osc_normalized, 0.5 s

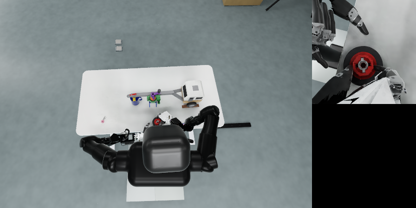R 290 -7 45, -14 48 -87, 96 28 0, 38, tips -17 114 200, -17 169 214, -29 117 165, -49 121 160, -70 124 156. L 247 19 45, 74 -44 -51, -51 -86 0, 91, tips 16 76 203, 16 194 201, 30 114 158, 51 119 153, 72 125 149. Camera 2 26 1207, 35 -1 -94, 0 -100 1

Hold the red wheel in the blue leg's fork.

[-0.004, 0.004, 0.102, -0.003, 0.006, 0.101, 1.00, 0.000, 0.000, 0.000, 0.000, 0.000, 0.000, 0.000, 0.000, 0.000, 0.000, 0.000, 0.000, 0.000, 0.000, 0.000, -0.038, 0.022, 0.020, 0.000, 0.000, 0.000, -0.89, 0.000, 0.000, 0.000, 0.000, 0.000, 0.000, 0.000, 0.000, 0.000, 0.000, 0.000, 0.000, 0.000, 0.000, 0.000]
